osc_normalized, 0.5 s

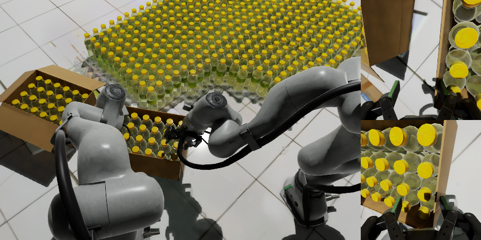R 234 138 187, 11 37 -92, -30 -87 -38, 80. L 335 461 198, 15 39 -91, -32 -85 -42, 80. Camera -321 247 1191, 55 -12 -82, -19 -98 2

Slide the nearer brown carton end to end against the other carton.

[0.010, 0.059, 0.001, 0.015, 0.024, 0.003, -0.75, 0.043, 0.045, 0.003, 0.000, 0.000, -0.029, -0.76]
